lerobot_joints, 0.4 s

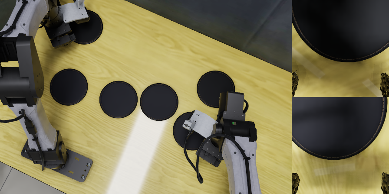R joints 17 84 47 -51 0 -66, 224 -161 38, 3 1 -100, 99 -13 3, 94. L joints 24 116 82 -54 0 66, 348 384 28, 3 1 -100, -67 -74 -3, 94. Camera 62 -20 1059, 19 8 -98, 40 -92 0
{"right_j1.pos": 16.9, "right_j2.pos": 84.3, "right_j3.pos": 47.4, "right_j4.pos": -50.9, "right_j5.pos": -0.2, "right_j6.pos": -65.9, "right_grip.pos": 100, "left_j1.pos": 23.6, "left_j2.pos": 115.8, "left_j3.pos": 82.3, "left_j4.pos": -54.3, "left_j5.pos": 0.0, "left_j6.pos": 65.5, "left_grip.pos": 100}

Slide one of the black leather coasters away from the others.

{"right_j1.pos": 17.5, "right_j2.pos": 86.2, "right_j3.pos": 45.4, "right_j4.pos": -48.8, "right_j5.pos": 0.0, "right_j6.pos": -67.3, "right_grip.pos": 100, "left_j1.pos": 23.4, "left_j2.pos": 116.6, "left_j3.pos": 81.9, "left_j4.pos": -55.2, "left_j5.pos": -0.1, "left_j6.pos": 66.2, "left_grip.pos": 100}
